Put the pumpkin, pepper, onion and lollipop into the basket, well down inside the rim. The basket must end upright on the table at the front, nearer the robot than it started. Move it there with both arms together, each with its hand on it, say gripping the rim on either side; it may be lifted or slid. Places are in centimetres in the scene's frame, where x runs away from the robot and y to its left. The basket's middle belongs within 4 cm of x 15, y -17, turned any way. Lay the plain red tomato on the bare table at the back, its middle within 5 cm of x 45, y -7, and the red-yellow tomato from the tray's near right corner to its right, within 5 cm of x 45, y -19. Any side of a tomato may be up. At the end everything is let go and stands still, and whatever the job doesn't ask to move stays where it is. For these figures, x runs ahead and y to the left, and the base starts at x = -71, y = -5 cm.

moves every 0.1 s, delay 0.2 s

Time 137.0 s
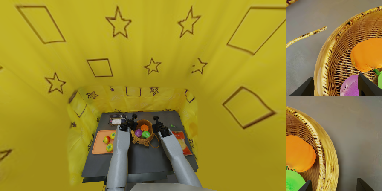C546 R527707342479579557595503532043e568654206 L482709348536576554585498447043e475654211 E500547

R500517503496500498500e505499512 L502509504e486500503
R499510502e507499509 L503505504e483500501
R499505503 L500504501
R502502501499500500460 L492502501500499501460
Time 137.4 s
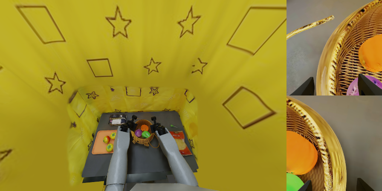C546 R525714344480582554595502531043e566655211 L485714349538575555584497446043e473654213 E500547

R501501499499500500460 L496499501501500500460
R500500500500500500471 L500498501501500500470
R501500500500500500487 L500498501500500500490
R501500499500500500487 L502498501500501500490
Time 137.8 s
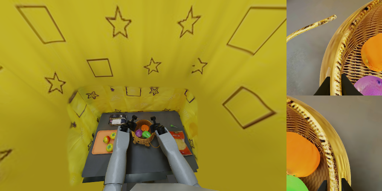C546 R526715344481582554595502531014e567655212 L482715350536575555585498447011e471654213 E500547

R501500499500500500487 L502499500500501500490
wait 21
R503493493 L504493493
R507488486 L507488487
R514488472499502500490 L513488475500501499490
R519492462 L519492467500502499490e496498467
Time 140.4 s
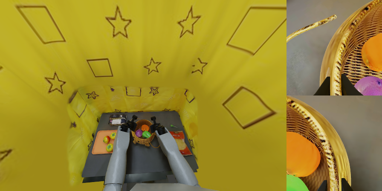C546 R527713342480582554595502531014e568654208 L483713348536575555585499447011e471654210 E500547

R522496454499503500490 L523496460499503500490e496497462
R523500452499503500490 L522500457499503500490
R521500451499503500490 L522500457
R521500452500503500490 L524499458500502499490
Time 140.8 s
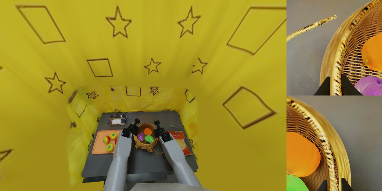C546 R535711327483582554596502527014e572653194 L492711335538576553582499443011e470654198 E500547

R523499453500503500490e519486454 L524497459500502499490e499492462
R523499453500503500490e520484455 L523497459500502500490e496491463
R519502458 L519501464500502500490
R517505463499502500490 L516504469
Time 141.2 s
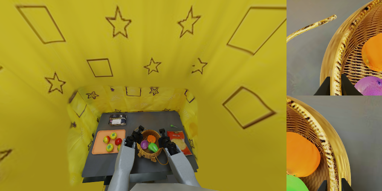C546 R544711309485582555597502523014e577649176 L501711319540576552580499440011e472651184 E500547

R510507474 L512506478500501499490
R507506483 L509505486e493496490
R504504493 L505503494e490498497
R503503495 L501502498
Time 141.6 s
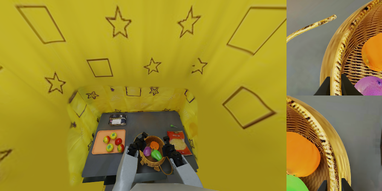C546 R549714298486583554598502521014e581645166 L506715308541576550579498439011e471649176 E500547

R500501497500501500537 L501500499500501500540
R500500498500501500537 L501499500500500500540
R499499499500500500532 L498499502500499501533
R496499498499500501512 L498499503501498501512
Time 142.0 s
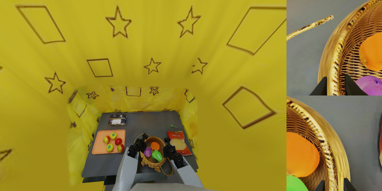C546 R551715298487582556598501521038e582644165 L507715307544575549577497436037e468649176 E500547

R496500498 L498499503
R496500498 L498499503
R497499499 L499498501
R498499499
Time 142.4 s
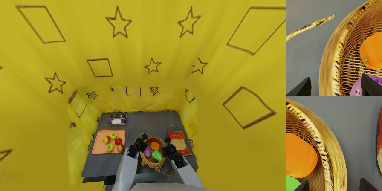C546 R551715298487582556598501521049e582644165 L506715308543575550578498437049e468649176 E500547

R498499499
hold
hold
hold
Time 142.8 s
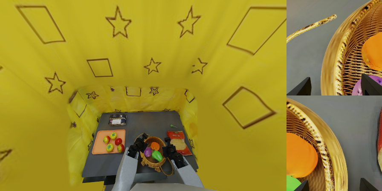C546 R550715298487582555598502521049e582644165 L506715308542575551578498438049e468649176 E500547

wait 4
R502491501 L499492501
R503483502 L498484501
R509468504 L492468503
R515458505502500500500 L486459503
R520459505504500500500 L481460502
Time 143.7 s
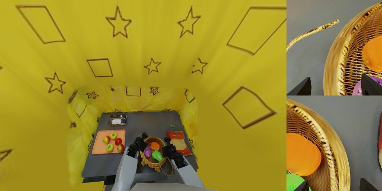C546 R550709298486583554598503521049e582644164 L506709309542575551579497438049e467649175 E500547

R521466504504500500500 L479466502
R513477500503500500513 L486477500500500501535
R506483500503500500513e513495496 L495484499500500500535
R502491500502500500508e510496498 L499492499500500500522e505498498
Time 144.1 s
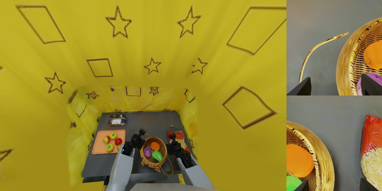C546 R557696300486580559598502520054e586642163 L499695310542575552579499438061e463649174 E500547

R502496500 L500496498500501500505e506498498
R503498501 L501499499
R503498501 L501498500
R502498501
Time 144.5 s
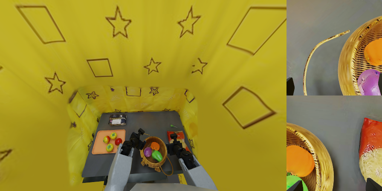C546 R556694300485579559598503521061e588642162 L499694309542575550578498438083e463649174 E500547

R502498501
R502498501
R502499500
hold
hold
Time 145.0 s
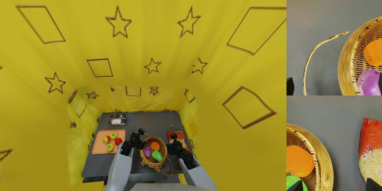C546 R557694300485579559598503521061e588641162 L499694309542575551578498438083e463648174 E500547

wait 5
L499499501500499500500e501499500
L496499504500496499500e502499500
L492499508501493498500e502499501
L487500512501489498500e502499501
L482502514501486498500e502500502
L478504515501484498500e502500502
L473505515500481498500e503500503
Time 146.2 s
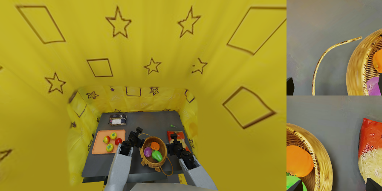C546 R557694300485579559598503521061e588641162 L494694314536573558586498449083e464649174 E500547

L469507513499479497500e503500503
L466509511498478497500e504500503
L463512507497478498500e504500504
L462515502495477498500e504500504
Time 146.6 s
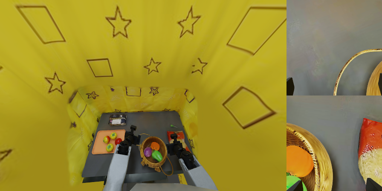C546 R557694300485579559598503521061e588641162 L481696319520571567597495476083e465649175 E500547

L462517497493477498500e504500504
L463518493492477499500e505500504
L465519489491478499500e504500504
L470520485490480498500e504500504
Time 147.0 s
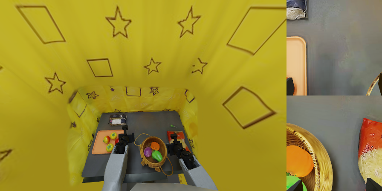C546 R557694300485579559598503521061e588641162 L464703319499577564599493511083e466649176 E500547

L473519482489482499500e504500503
L476518480489484499500e504500503
L482515481490486499500e503500503
L486514482491489499500e503499502
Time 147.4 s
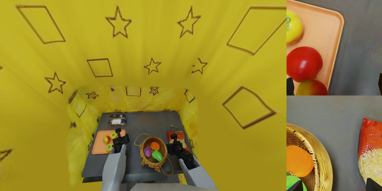C546 R557694300485579559598503521061e588641162 L452711311484585550592495538083e468649177 E500547

L490511485493492499500e502499502
L493507489495494499500e502499502
L496504493496496499500e501499501
L499501497e500499501
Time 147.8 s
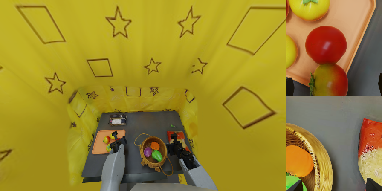C546 R557694300485579559598503521061e588641162 L447716305478589539586499550083e469649177 E500547

hold
hold
hold
hold
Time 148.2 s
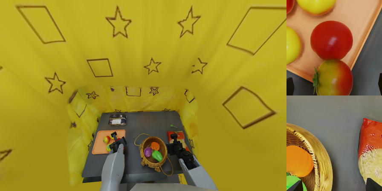C546 R557694300485579559598503521061e588641162 L447716304478590537585499552083e469650178 E500547

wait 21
R500499502e501500502
R501500506501499499500e501501504
R502501511502497498500e500503508
R504503518503496497500e500505513
R506503524504495497500e499507518
